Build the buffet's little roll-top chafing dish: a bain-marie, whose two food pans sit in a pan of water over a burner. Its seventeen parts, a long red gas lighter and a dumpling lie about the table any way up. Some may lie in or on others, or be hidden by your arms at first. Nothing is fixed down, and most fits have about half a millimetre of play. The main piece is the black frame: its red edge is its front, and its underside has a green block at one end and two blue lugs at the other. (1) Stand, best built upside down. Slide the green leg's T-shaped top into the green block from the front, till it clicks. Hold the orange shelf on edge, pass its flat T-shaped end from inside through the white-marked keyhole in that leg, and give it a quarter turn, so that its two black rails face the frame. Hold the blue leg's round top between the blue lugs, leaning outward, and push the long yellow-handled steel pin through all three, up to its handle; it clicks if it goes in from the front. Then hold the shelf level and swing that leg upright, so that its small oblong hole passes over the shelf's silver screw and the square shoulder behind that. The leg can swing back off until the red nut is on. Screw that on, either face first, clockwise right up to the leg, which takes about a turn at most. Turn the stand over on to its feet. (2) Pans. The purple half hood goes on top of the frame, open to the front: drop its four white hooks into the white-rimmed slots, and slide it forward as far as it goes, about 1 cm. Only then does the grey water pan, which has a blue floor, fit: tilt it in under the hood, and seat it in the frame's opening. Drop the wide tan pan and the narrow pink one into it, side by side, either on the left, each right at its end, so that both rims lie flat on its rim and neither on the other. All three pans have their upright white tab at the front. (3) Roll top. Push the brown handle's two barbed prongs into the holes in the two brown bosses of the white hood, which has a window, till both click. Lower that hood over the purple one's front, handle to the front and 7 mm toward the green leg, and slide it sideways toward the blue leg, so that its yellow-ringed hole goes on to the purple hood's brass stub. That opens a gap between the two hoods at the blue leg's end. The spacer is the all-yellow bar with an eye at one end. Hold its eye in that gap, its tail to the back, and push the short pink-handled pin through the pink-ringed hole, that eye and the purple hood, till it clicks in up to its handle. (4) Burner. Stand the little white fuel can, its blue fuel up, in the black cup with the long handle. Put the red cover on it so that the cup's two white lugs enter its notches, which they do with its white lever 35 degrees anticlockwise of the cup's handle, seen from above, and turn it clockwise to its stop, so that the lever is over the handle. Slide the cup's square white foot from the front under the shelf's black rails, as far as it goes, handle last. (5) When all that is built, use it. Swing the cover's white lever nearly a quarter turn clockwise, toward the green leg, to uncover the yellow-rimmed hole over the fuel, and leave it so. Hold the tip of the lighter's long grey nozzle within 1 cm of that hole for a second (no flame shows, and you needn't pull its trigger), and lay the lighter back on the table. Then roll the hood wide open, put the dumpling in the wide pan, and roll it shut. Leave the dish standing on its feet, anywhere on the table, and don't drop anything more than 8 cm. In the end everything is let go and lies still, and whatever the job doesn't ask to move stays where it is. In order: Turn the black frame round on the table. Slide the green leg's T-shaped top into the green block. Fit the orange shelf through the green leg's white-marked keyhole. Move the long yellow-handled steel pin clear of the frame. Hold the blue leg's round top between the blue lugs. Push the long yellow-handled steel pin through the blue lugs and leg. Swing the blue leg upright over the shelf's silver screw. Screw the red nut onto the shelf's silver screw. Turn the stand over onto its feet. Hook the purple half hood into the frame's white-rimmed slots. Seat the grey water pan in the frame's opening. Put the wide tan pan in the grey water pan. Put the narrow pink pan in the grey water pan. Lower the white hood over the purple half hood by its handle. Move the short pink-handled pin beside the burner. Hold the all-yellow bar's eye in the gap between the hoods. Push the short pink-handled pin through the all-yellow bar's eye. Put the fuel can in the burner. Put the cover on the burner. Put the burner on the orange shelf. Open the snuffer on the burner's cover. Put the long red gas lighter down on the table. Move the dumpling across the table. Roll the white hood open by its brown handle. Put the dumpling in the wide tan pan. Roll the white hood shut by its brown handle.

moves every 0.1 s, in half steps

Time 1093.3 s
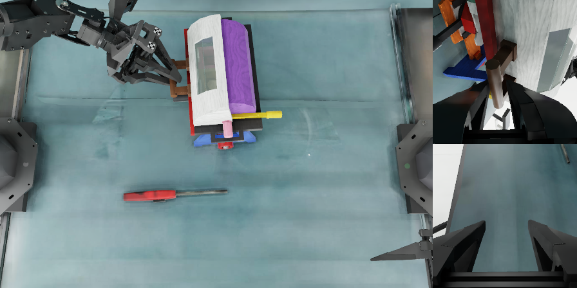C576 R561664234410544500501501600044 L481661321582549470551414498016

L498512503494496498500
L498510503
L499508504
L498508506
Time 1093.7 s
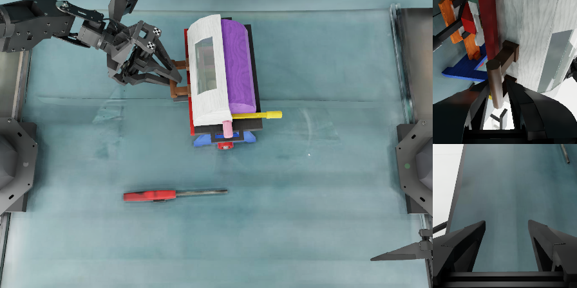C576 R561664234410544500501501600044 L481662321582548470551414499016

L498508503
L498508503
L498508503
L498508503
L498508503
L499506504
L498508503
L498506503
L499504502
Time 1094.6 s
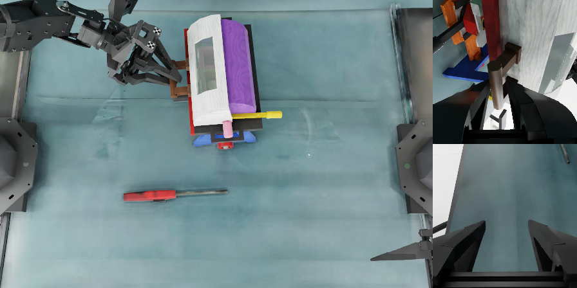C576 R561664234410544500501501600044 L481662322582548470551414500016

hold
hold
L499504502
L499504502
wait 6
L481490506500500500514
L462478512502500501514
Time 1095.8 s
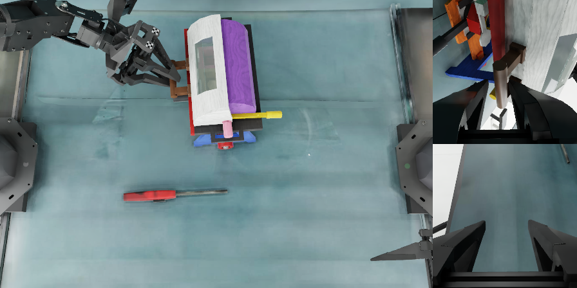C576 R561664234410544500501501600044 L480663322582549470551414501021

L449464518500500500508
L445454520
L443450519
L442444516
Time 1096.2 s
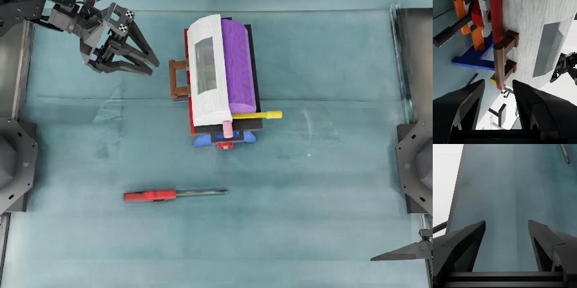C576 R561664234410544500501501600044 L469655326582549470551414501029

L442440516
L442440516
L465458512
L487474508
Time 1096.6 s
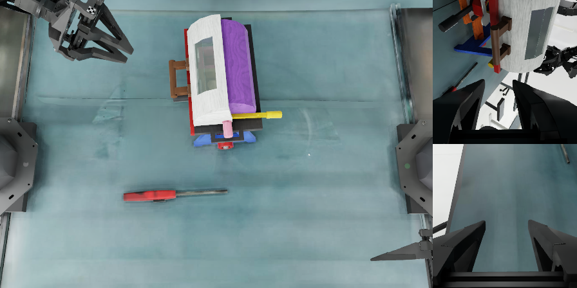C576 R561664234410544500501501600044 L460649328582549469552414502029

L502484504
L505486506
L505486506
L505486506
L505486506
L505486506
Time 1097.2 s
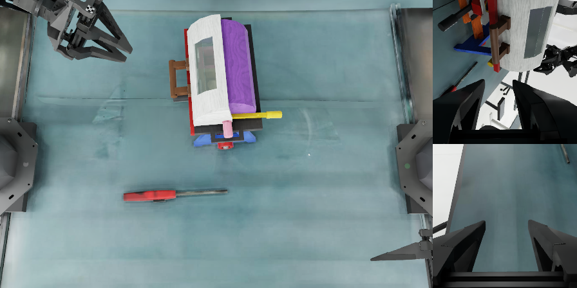C576 R561664234410544500501501600044 L460648328582549469552414501029

L504490505
L504490505
L504490505
L503492502
L503492502
L503492502
L502492504
L502492504
L502492504
L502492504
L503494502
L503494502
L503494502
L503494502
L503494502
L503494502
L503494502
L503494502
L503494502
L503496502
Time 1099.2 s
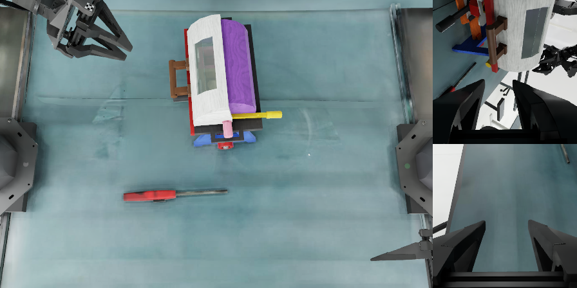C576 R561664234410544500501501600044 L460647328582549470551414501029

hold
hold
hold
hold
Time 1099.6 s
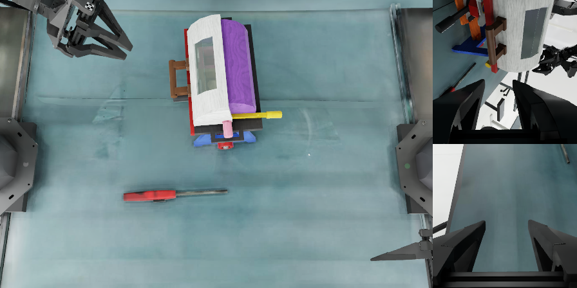C576 R561664234410544500501501600044 L461647328582549470551414501029

hold
hold
hold
hold
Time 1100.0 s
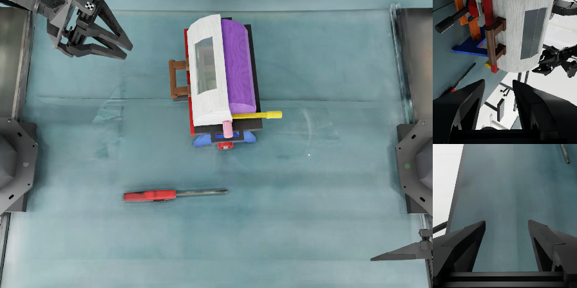C576 R561664234410544500501501600044 L461647328582549470551414501029

done
